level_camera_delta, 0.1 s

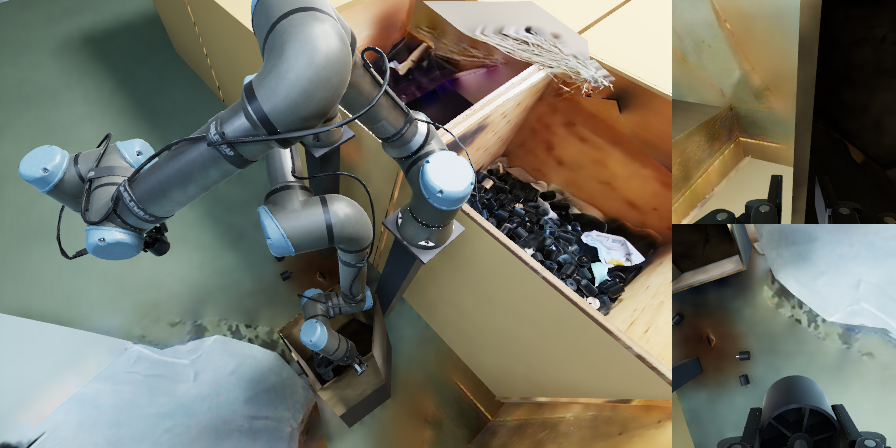R -464 712 347, 8 100 -1, -90 7 -44, 47. L 91 1168 108, 50 85 -18, -46 43 78, 25. Camera 1674, 0 87 49, 100 0 0

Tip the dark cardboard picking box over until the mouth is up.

R500500500500500500460 L511505489502500501499
